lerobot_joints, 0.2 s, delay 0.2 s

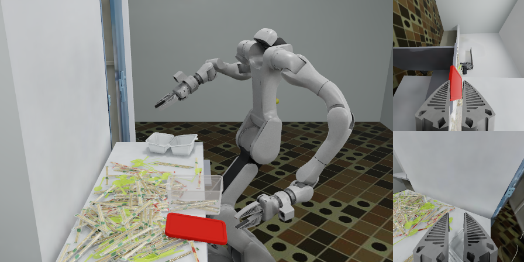R joints -133 -45 39 -159 78 -44 -33, 451 -266 262, 87 11 -47, 13 -99 0, 44. L joints 129 57 20 -91 -161 -18 -59, 363 516 24, 97 23 -8, 8 1 100, 38. Camera 962 1683 860, -32 -88 -34, -94 35 0
{"right_j1.pos": -133.2, "right_j2.pos": -45.4, "right_j3.pos": 39.2, "right_j4.pos": -158.8, "right_j5.pos": 78.0, "right_j6.pos": -43.9, "right_j7.pos": -32.9, "right_grip.pos": 37, "left_j1.pos": 128.7, "left_j2.pos": 56.9, "left_j3.pos": 19.8, "left_j4.pos": -90.8, "left_j5.pos": -160.5, "left_j6.pos": -18.1, "left_j7.pos": -59.1, "left_grip.pos": 31}

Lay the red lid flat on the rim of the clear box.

{"right_j1.pos": -133.2, "right_j2.pos": -45.4, "right_j3.pos": 39.2, "right_j4.pos": -158.8, "right_j5.pos": 78.0, "right_j6.pos": -43.9, "right_j7.pos": -32.9, "right_grip.pos": 38, "left_j1.pos": 107.2, "left_j2.pos": 42.4, "left_j3.pos": 26.6, "left_j4.pos": -56.1, "left_j5.pos": -149.3, "left_j6.pos": 2.7, "left_j7.pos": -67.2, "left_grip.pos": 27}
